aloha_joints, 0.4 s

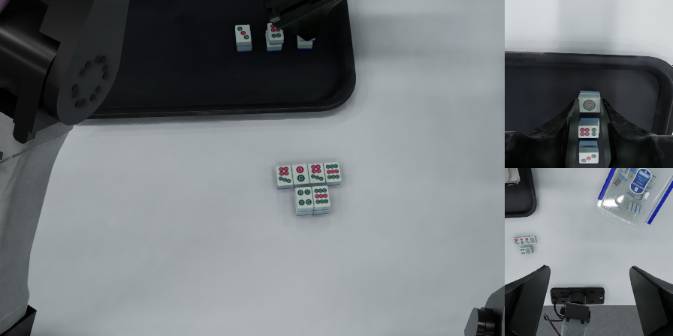R joints -11 85 111 -88 -5 -10, 271 -275 314, 49 0 -87, -1 -100 0, 87. L joints -31 128 102 -42 27 48, 394 -74 42, 4 -56 -83, -100 -8 1, 22. Camera -114 -1 717, 43 -1 -90, 0 -100 1
[-0.546, 2.237, 1.780, -0.737, 0.472, 0.845, 0.26, -0.200, 1.476, 1.941, -1.533, -0.091, -0.166, 1.00]

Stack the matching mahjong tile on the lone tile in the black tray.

[-0.543, 2.241, 1.779, -0.737, 0.480, 0.855, 0.13, -0.200, 1.476, 1.941, -1.533, -0.091, -0.166, 1.00]
